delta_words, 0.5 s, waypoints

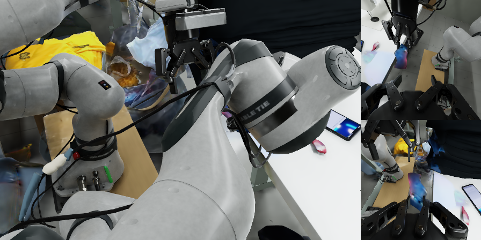R 137 584 643, -27 79 55, 89 -1 45, 39. L 24 539 706, 16 86 -49, -81 -17 -56, 89. Camera 1465, 0 67 75, 100 0 0

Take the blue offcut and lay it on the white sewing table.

R right 117 down 63 away 88 tipnear 1 cw 25 close 39 L left 4 up 24 away 21 tipaway 10 cw 3 close 1
